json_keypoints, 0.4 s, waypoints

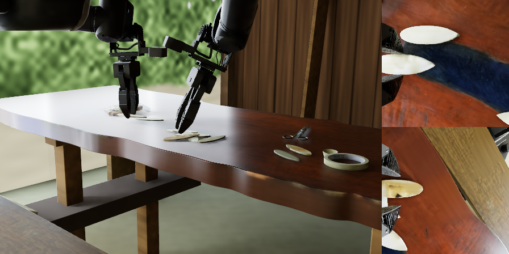R 400 13 32, -31 27 -91, 58 82 4, 43. L 449 284 27, 2 -4 -100, -90 -44 0, 29. Camera -432 -838 300, 70 68 -22, 70 -72 0
{"right": {"points": [438.1, -19.1, 141.5, 382.2, -13.2, 30.8, 418.7, 38.5, 33.3]}, "left": {"points": [447.0, 288.6, 147.0, 427.2, 273.1, 27.1, 471.3, 294.8, 27.1]}}

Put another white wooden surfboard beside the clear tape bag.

{"right": {"points": [435.7, -18.5, 132.6, 379.8, -12.3, 21.9, 416.3, 39.3, 24.5]}, "left": {"points": [446.9, 288.4, 141.7, 429.5, 274.0, 21.9, 468.7, 293.4, 21.8]}}
